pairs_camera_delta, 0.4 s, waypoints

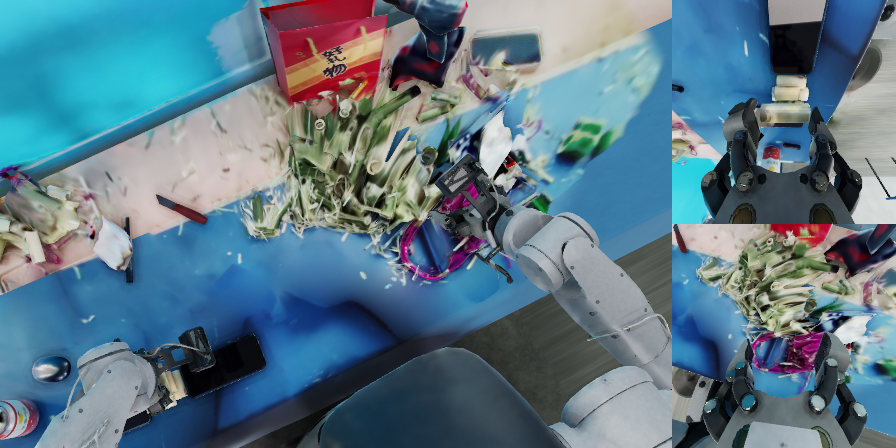R 202 -47 1140, -48 -36 80, 74 -65 15, 90. L -311 278 1155, 0 22 98, 41 89 -20, 65. Camera 1276, 0 -23 -97

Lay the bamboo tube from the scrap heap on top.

R: position x=+0 y=+0 z=+0 rotation rx=+0.0 ry=+0.0 rz=+0.1 grip=+1 | L: position x=-9 y=+9 z=+5 rotation rx=+0.1 ry=+0.2 rz=+0.8 grip=-14
